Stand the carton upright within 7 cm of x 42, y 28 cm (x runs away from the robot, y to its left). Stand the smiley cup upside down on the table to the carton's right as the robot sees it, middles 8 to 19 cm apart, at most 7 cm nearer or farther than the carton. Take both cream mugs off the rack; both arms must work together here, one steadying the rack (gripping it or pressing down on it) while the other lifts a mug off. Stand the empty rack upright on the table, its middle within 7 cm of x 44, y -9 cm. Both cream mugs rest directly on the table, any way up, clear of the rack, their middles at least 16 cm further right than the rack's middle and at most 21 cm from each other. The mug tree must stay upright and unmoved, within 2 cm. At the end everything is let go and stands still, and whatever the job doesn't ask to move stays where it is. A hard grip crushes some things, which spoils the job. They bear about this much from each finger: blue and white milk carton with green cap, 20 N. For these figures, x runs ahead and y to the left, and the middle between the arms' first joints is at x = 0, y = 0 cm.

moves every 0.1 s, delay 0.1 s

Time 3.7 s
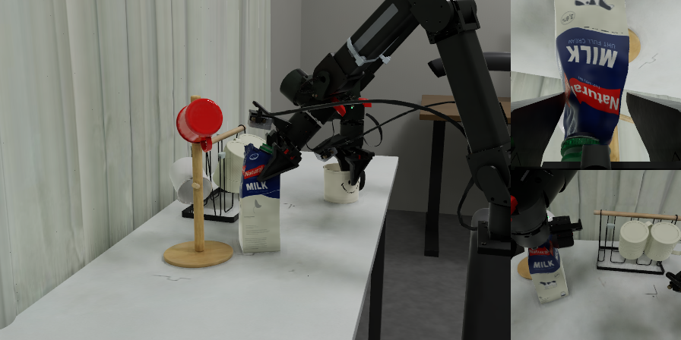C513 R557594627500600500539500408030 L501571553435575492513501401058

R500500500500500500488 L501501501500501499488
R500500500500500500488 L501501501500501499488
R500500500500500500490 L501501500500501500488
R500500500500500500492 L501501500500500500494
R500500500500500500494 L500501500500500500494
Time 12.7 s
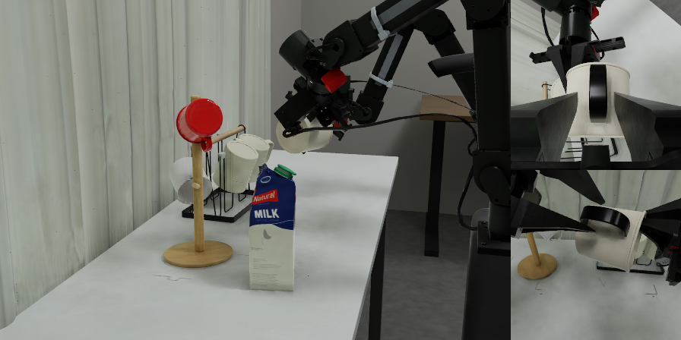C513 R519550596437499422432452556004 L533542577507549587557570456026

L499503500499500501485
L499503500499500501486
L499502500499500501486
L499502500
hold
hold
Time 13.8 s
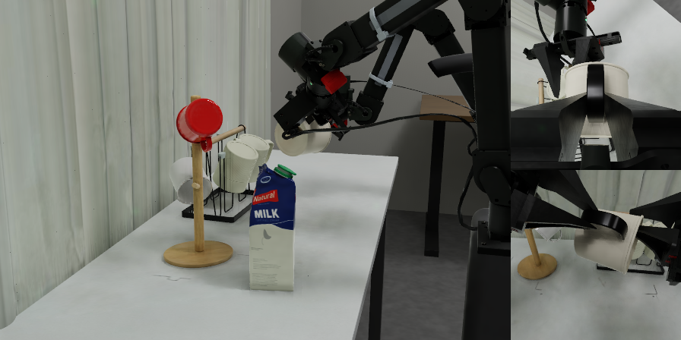C513 R520550596437499422432452555038 L532543577506551586556569455016

R499501501 L501497501
L501497501
L501497500
L501498500
R513500518
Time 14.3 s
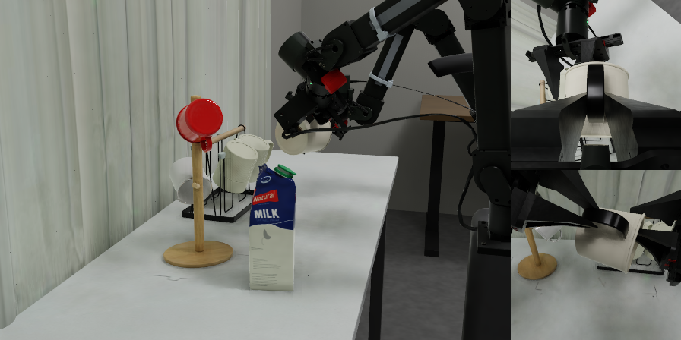C513 R520550595437500422431453555045 L532543577507550586556570455016

R528500536
R527498551502509496500 L494509480492502517490
R518497554503516491500 L489517460484504535490
R506498553506523484500 L490535451477506546490
R499503553509527479500 L496548455474508548490
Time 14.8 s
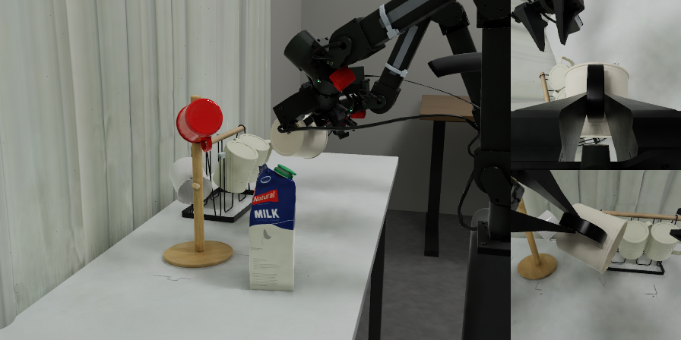C513 R528548615427506432437456564045 L531546568495559580536576446016

R495509551514527475500 L499556459471510547490
R493514550517526472500 L498552461470511547490
R487530547522523467500 L497550461468512545490
R481541544526521462500 L496549460465512543490
R479548540529516458500 L495547463465511539490
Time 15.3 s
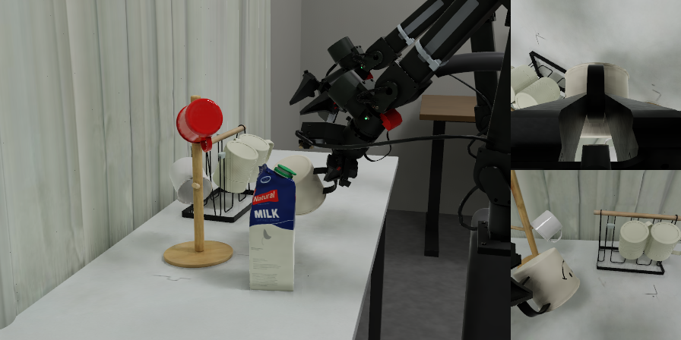C513 R523551638418551474450458576045 L536573549461576552478547415016

R482547539530513457500 L494544465466509535490
R494531525519507471500 L493535479478505524490
R506516511508503486500 L491527491490502514490
R506503503502501496500 L491517499498500507490
R502500503 L494512499500499504490
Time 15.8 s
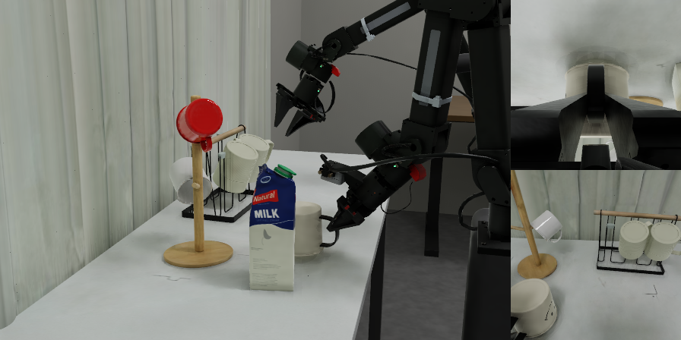C513 R516565649447584503441460571045 L536594539440574531457503410016

R501500502 L496505498500498503528
R501500502 L498503497500498502528
L499502496499498501522
L500502495
L500502495
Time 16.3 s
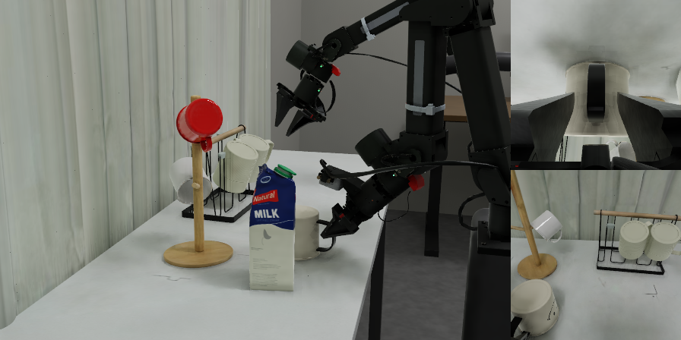C513 R517565649447585505442460570045 L535595540438571532457503410042

L500502495
L501502496
L501502497
hold
hold
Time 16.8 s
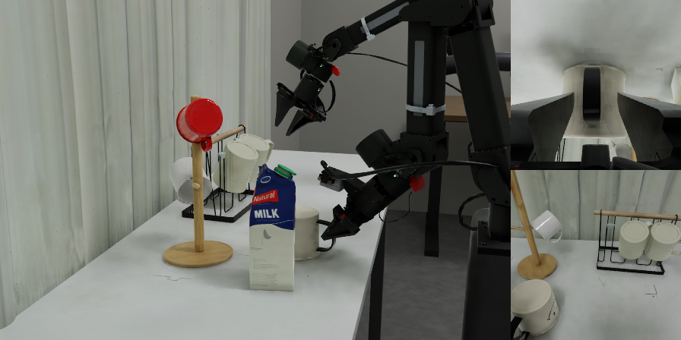C513 R517565649447585505442460570045 L535596539437572530458502409042

hold
L511481495
L523462489
L520451498505495496500
L513452507509489490500
L503450517514485487500
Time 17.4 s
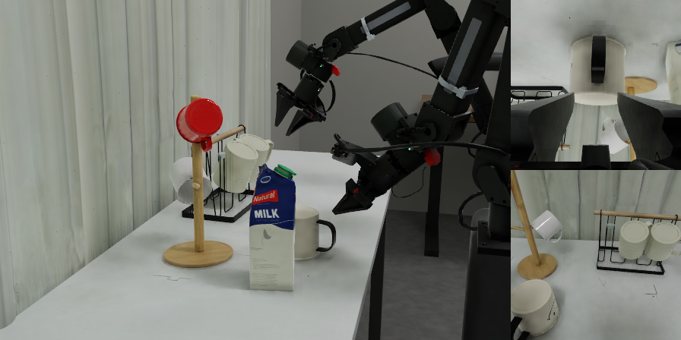C513 R517565649447585505442460570045 L540580539436570533461507408042

L499449522517482486500
L491454528519481486500
L484457533520480486500
L473470539520480486500
L466481543520480486500
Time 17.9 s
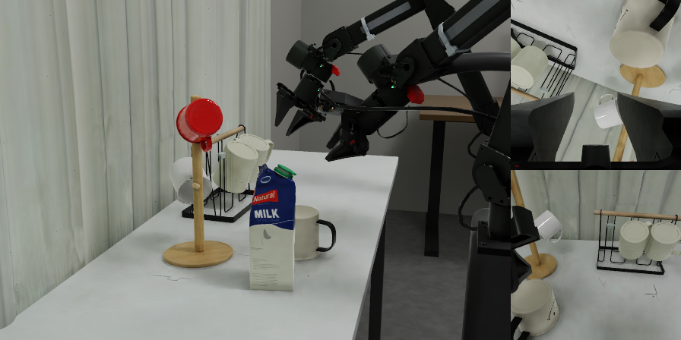C513 R517565649447585505442460570045 L534557553440571536492539408042

L461490545520481486500
L458490545520482487500
L457491546520482487500
L457492545519482487500
L457495544519482486500
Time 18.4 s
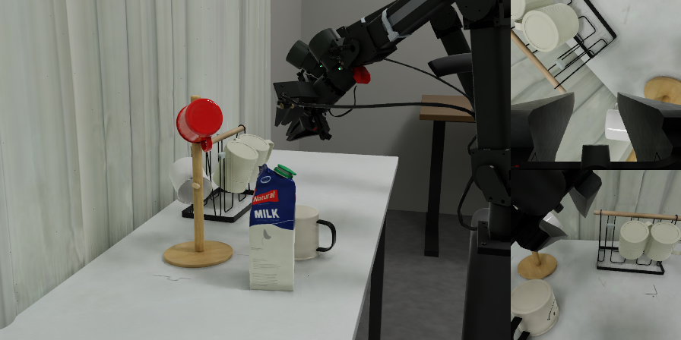C513 R517565649447585505442460570045 L514551575443571540527563427042

L456496543519482486500
L453502538518482485500
L450506533518482484500
L447514525518482484500
L446519520518483484500
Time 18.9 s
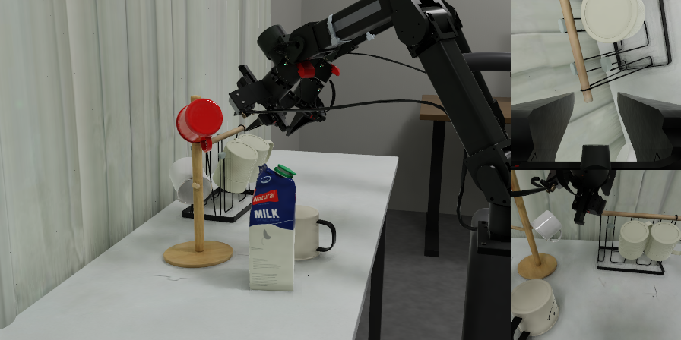C513 R517565649447585505442460570045 L490551594444570545558572461042

L468515510511490489500
L490509502504496494500
L502501502
L502500503
L501501502
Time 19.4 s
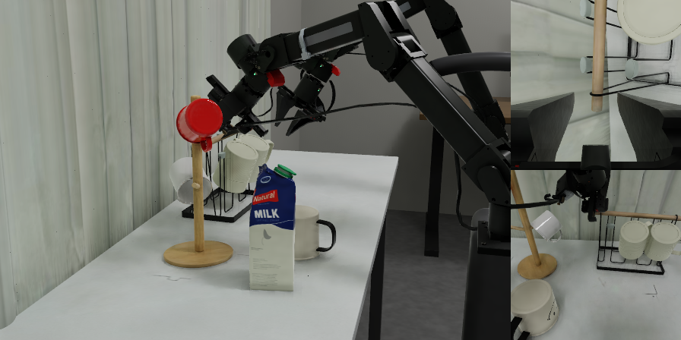C513 R517565649447585505442460570045 L478555597446570547570568478042

L501501502
L501502501
L501503501
L501502500
hold
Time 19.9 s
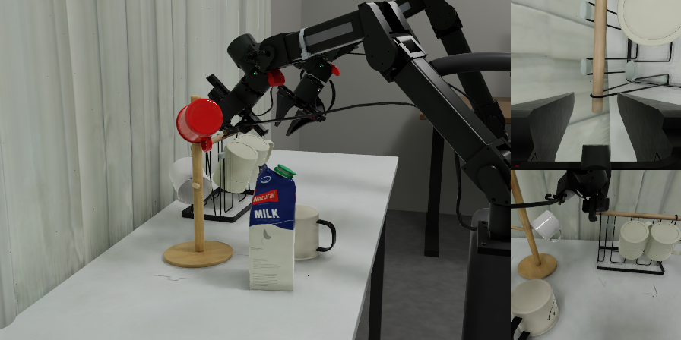C513 R517565649447585505442460570045 L478555598447570547570568478042

hold
hold
R492511501500499500500 L493509505
R484522502501497500500 L485517511
R482528502501496501500 L483522512
R482525501501496501500 L485521509
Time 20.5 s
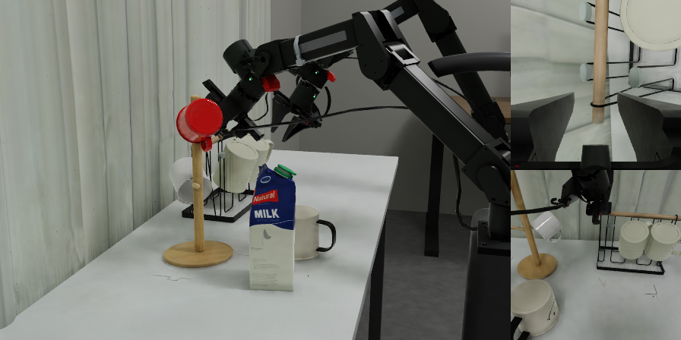C513 R513571650448585505441460570045 L475559601447570548570568478042

R484516500501497502500 L488513506
R488511498 L490509504
R493505497500498501460 L494505501499499500460
R496501498500499501460 L497503499499499500460
R498499498500499501469 L498501498500499500472
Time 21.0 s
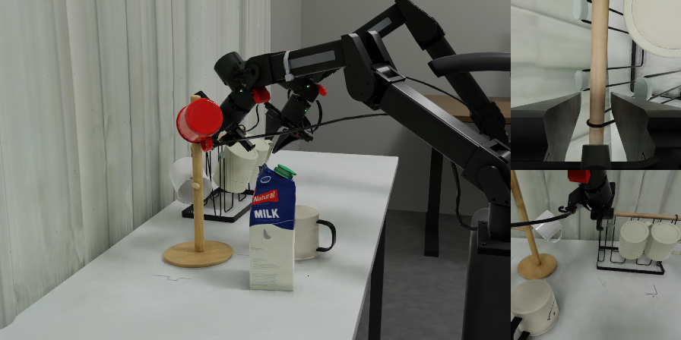C513 R509578651447585504440459568023 L471564604447571547570568477022

R498500498500499501486 L498500498500499501487
R498499498500499501486 L498500498500499501487
R498499498500499501486 L497500498500499500487
R502492496 L498499498
R505485494 L498500498
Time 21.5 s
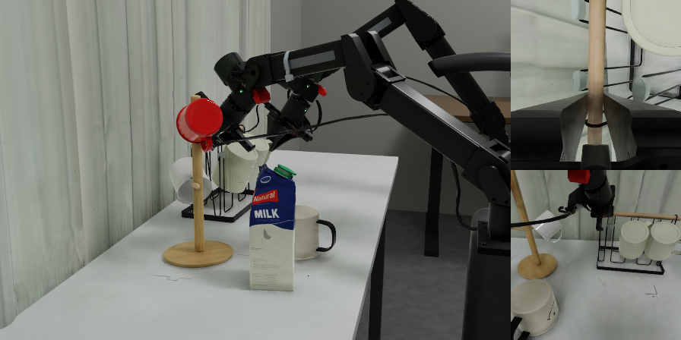C513 R509578651447585504440459568015 L472565604447571547570568477015

R510473492 L498500498
R513467491 L498500498
R511476493 L499500499
R510478493
R511480492
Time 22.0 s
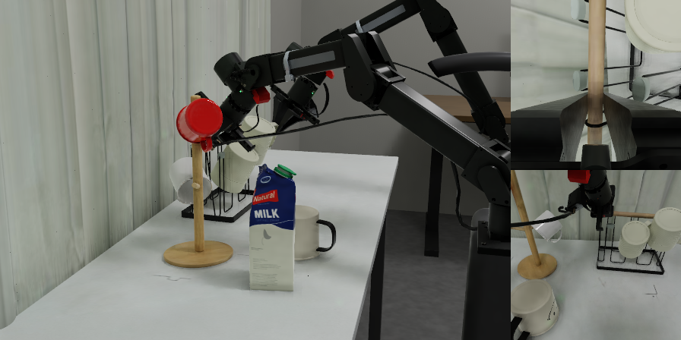C513 R512566648446584505440457567015 L471565604447571547570568477015

R511477492
R507485495
R506489496
R505488496
R505486496
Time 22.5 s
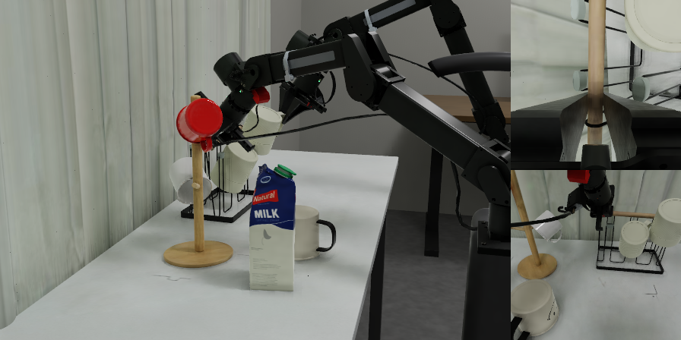C513 R516559646447584504439458567015 L471565603447571547570568477015

R504488497
R503490498
R503491498
R503490497
R502489497
